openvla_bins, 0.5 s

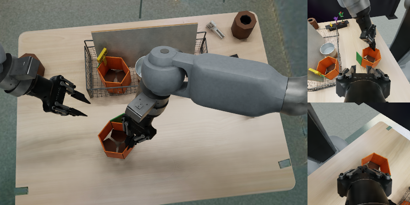R -70 122 989, -32 64 70, -79 -59 17, 2. L -175 15 952, 61 35 71, -16 93 -33, 33. Camera 1077, 0 -33 -94

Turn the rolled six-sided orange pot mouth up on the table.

125 131 135 123 131 130 0 128 128 128 128 128 128 83
